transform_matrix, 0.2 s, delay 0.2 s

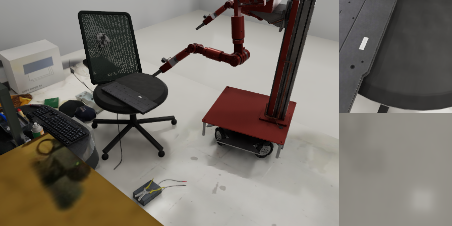R 602 -399 684, 73 2 -68, 0 -100 -2, 94. L 552 408 636, 74 2 -67, 1 -100 -2, 94. Base. Head 0 50. Camera -302 1900 1497, 38 -73 -56, -89 -46 0
right matrix: 0.680 0.002 0.733 0.602 -0.016 -1.000 0.018 -0.399 0.733 -0.024 -0.680 0.684; gripper: 0.094
left matrix: 0.668 0.008 0.744 0.552 -0.007 -1.000 0.017 0.408 0.744 -0.017 -0.668 0.636; gripper: 0.094
base: 0.000 0.000 0.000
head: 0.000 0.878

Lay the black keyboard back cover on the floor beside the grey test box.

right matrix: 0.680 0.004 0.734 0.602 -0.015 -1.000 0.019 -0.399 0.733 -0.024 -0.679 0.684
left matrix: 0.667 0.007 0.745 0.552 -0.008 -1.000 0.016 0.408 0.745 -0.017 -0.666 0.636
base: 0.006 -0.004 -0.016
